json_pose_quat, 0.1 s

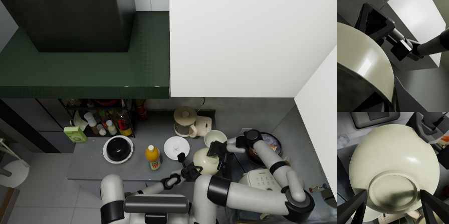R 292 -253 304, 0 37 -93, 23 90 36, 67. L 244 -188 272, -5 -57 82, -66 64 40, 5. Camera -108 -43 1290, 56 2 -83, 1 -100 -2
{"right": {"position": [0.292, -0.253, 0.304], "rotation": [0.023, -0.115, -0.975, -0.186], "gripper": 0.067}, "left": {"position": [0.244, -0.188, 0.272], "rotation": [0.895, 0.272, -0.130, 0.328], "gripper": 0.005}}

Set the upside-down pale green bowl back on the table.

{"right": {"position": [0.292, -0.252, 0.303], "rotation": [0.027, -0.115, -0.975, -0.190], "gripper": 0.058}, "left": {"position": [0.245, -0.188, 0.273], "gripper": 0.000}}
